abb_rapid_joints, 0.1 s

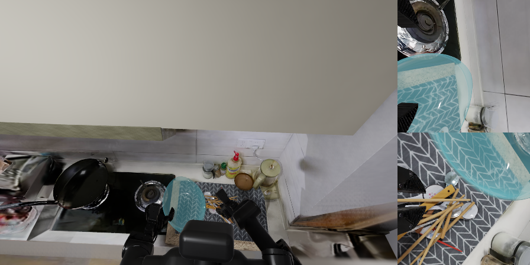R joints -11 -27 31 -123 -14 83 12, 398 -106 119, 37 28 -88, 68 -73 6, 19. L joints 33 13 2 -139 8 45 -2, 376 231 182, 81 -11 -57, -16 -99 -3, 105. Camera -79 31 1390, 65 1 -76, 3 -100 2
T_ROB_R: MoveAbsJ [-11.0,-26.6,31.2,-123.2,-13.7,83.0,11.8], vmax, fine, tool0;
T_ROB_R: g_MoveTo 19.3;
T_ROB_L: MoveAbsJ [33.1,12.6,2.4,-138.6,8.3,44.8,-1.8], vmax, fine, tool0;
T_ROB_L: g_MoveTo 105.2;

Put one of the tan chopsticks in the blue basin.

T_ROB_R: MoveAbsJ [-11.2,-26.5,31.3,-122.9,-13.7,82.9,11.8], vmax, fine, tool0;
T_ROB_R: g_MoveTo 19.1;
